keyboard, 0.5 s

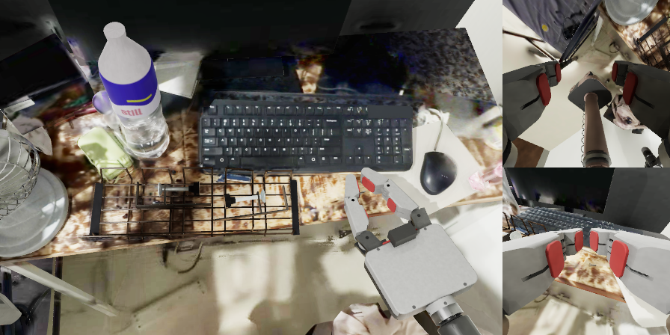R 256 735 324, -33 24 91, 92 -11 37, 21. L -324 603 13, -2 100 0, 67 2 74, 106. Camera 795, 6 91 42, 100 -7 0

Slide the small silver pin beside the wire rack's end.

R> d9 f4 w2 i1 x8
